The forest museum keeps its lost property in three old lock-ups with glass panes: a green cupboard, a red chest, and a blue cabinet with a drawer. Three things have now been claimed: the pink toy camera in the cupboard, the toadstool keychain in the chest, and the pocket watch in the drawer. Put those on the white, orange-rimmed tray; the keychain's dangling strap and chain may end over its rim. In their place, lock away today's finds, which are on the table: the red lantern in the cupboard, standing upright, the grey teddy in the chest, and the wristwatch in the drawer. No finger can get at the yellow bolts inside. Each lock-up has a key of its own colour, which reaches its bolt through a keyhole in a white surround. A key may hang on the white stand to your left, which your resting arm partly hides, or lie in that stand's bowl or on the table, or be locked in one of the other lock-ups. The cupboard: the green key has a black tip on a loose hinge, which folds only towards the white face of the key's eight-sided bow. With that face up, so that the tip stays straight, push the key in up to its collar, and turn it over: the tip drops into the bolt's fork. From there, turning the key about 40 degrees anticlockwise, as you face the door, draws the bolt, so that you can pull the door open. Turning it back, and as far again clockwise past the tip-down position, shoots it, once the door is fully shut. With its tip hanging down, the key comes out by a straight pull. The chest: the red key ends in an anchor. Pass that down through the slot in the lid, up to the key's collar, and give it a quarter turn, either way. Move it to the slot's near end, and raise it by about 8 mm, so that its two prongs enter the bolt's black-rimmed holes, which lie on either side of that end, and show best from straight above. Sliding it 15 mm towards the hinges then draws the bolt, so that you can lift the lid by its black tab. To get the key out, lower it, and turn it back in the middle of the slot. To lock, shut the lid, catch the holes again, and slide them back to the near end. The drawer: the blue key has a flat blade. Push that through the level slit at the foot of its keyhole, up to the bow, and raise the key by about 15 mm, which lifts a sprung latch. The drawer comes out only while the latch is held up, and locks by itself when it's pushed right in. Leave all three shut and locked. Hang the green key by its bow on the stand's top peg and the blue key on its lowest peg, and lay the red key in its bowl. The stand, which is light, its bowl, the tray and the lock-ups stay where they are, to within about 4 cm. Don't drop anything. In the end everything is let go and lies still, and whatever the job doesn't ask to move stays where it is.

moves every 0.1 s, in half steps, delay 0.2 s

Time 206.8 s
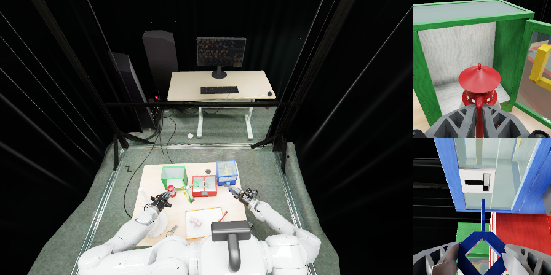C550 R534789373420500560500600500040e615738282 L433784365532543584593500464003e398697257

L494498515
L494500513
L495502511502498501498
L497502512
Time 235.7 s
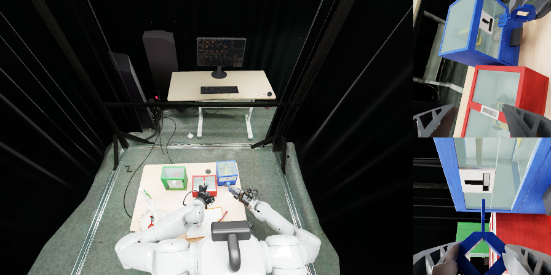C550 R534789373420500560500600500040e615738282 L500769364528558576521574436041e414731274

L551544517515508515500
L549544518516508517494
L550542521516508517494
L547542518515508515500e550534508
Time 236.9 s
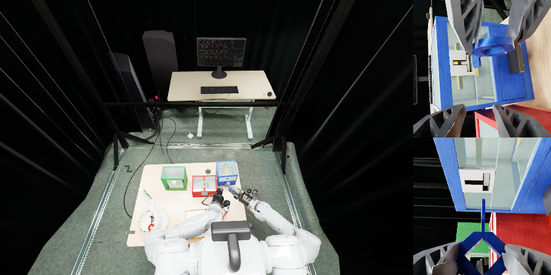C550 R534789373420500560500600500040e615738282 L522786374525541588493591459024e436747281

L507508504503502503500
L510508503e515512484
L510506503503502503500e519514478
L506510502
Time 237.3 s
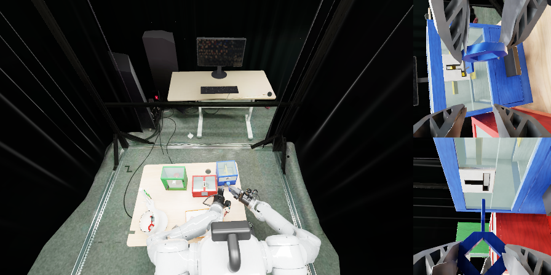C550 R534789373420500560500600500040e615738282 L524788375524541588491591461024e439749280

L502508501
hold
hold
hold
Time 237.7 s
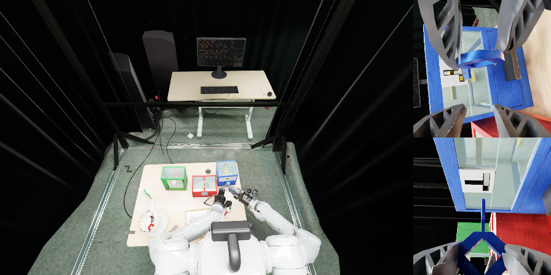C550 R534789373420500560500600500040e615738283 L525789375524540588489592461024e441751278

R500502515499502502490
R501504525
R500500523
R500498521
R499498518
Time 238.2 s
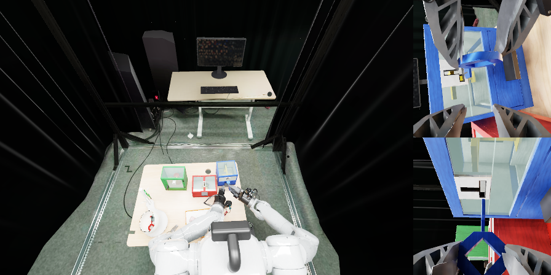C550 R535790376421500561499600499040e613739284 L525789375524540588489592461024e441751278

R497498512
R497498510
R497498512
R497498512
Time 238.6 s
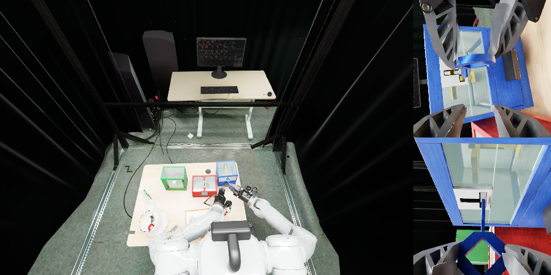C550 R535790379421500561499600500040e612740286 L525789375524540588489592461024e441751278

R497500510
R497500510
R497500512
R498500508
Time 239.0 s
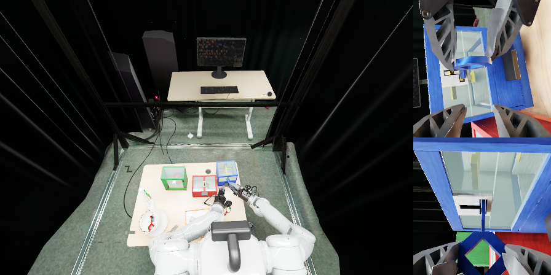C550 R534790381421499561499600500040e611740287 L525789375524540588489592461024e441751278

hold
hold
hold
hold
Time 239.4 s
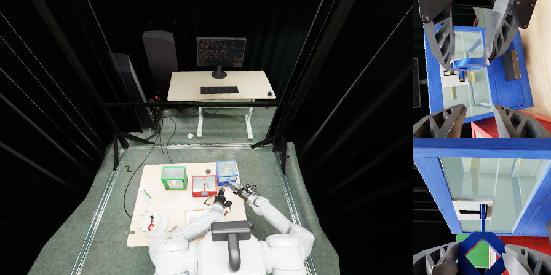C550 R534790382421499561499600500040e610740288 L525789375524540588489592461024e441751278

R497500510
R497500516
R497498518
R498500514
R497500510
R500500508
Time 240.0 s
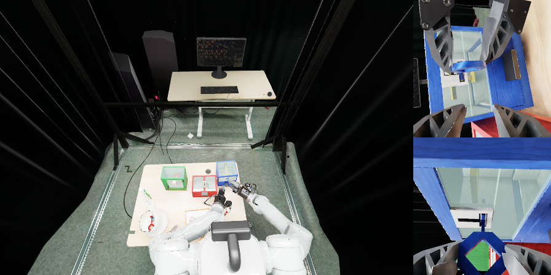C550 R534790385421499561499600500040e609741290 L525789375524540588489592461024e441751278

R500500508
R499500510
R497500510
R498500506
